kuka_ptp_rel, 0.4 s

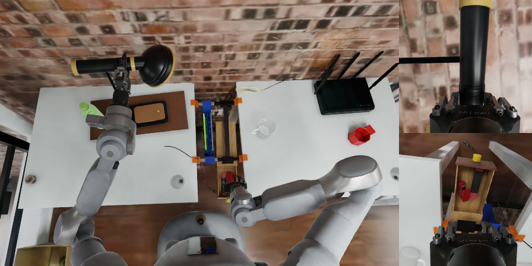R joints 10 46 -98 135 -70 -16 -76, 310 -144 51, 50 2 -87, -9 100 -3, 50. L joints 44 -51 -15 -118 -116 -23 -41, 661 232 449, 100 -4 -2, 1 -11 99, 44. Camera 168 5 1148, 31 -1 -95, -4 -100 0

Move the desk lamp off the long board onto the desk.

R: GRIP(50.4)
L: PTP_REL {A1 -4.76, A2 0.37, A3 -0.10, A4 -0.57, A5 -0.81, A6 0.17, A7 -5.20}
L: GRIP(0.0)
